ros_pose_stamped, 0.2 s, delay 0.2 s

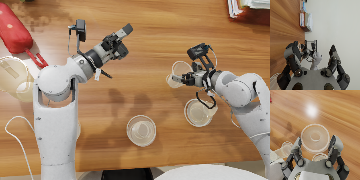R 455 -117 130, 49 44 -76, 50 -85 -18, 96. L 492 118 289, 65 -76 0, -1 0 100, 96. Camera 149 206 864, 29 -18 -94, -1 -98 18
right_pose: {position: {x: 0.4547, y: -0.1174, z: 0.1304}, orientation: {x: -0.912, y: -0.215, z: -0.307, w: 0.169}}
right_gripper: {position: 0.0960}
left_pose: {position: {x: 0.4920, y: 0.1181, z: 0.2895}, orientation: {x: 0.664, y: 0.242, z: 0.246, w: 0.663}}
left_gripper: {position: 0.0959}

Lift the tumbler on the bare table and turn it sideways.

right_pose: {position: {x: 0.4724, y: -0.0854, z: 0.1834}, orientation: {x: -0.886, y: -0.087, z: -0.300, w: 0.342}}
right_gripper: {position: 0.0599}
left_pose: {position: {x: 0.4922, y: 0.1182, z: 0.2895}, orientation: {x: 0.664, y: 0.242, z: 0.247, w: 0.663}}
left_gripper: {position: 0.0950}
